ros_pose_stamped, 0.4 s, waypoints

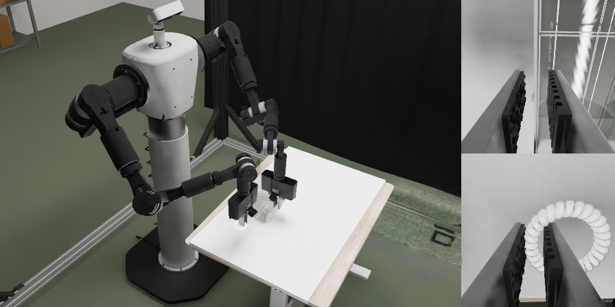R 508 -176 80, 1 0 -100, 0 -100 0, 11. L 548 24 39, 1 0 -100, -100 0 -1, 15. Camera 1209 -1303 1300, -46 68 -56, 83 56 0
right_pose: {position: {x: 0.5075, y: -0.1759, z: 0.0798}, orientation: {x: -1.000, y: 0.000, z: -0.003, w: 0.000}}
right_gripper: {position: 0.0113}
left_pose: {position: {x: 0.5482, y: 0.0242, z: 0.0393}, orientation: {x: -0.707, y: 0.707, z: -0.001, w: 0.004}}
left_gripper: {position: 0.0148}

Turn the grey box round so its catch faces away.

right_pose: {position: {x: 0.5076, y: -0.1760, z: 0.0797}, orientation: {x: -1.000, y: -0.003, z: -0.003, w: 0.000}}
right_gripper: {position: 0.0046}
left_pose: {position: {x: 0.5490, y: 0.0238, z: 0.0417}, orientation: {x: -0.706, y: 0.708, z: -0.001, w: 0.001}}
left_gripper: {position: 0.0259}
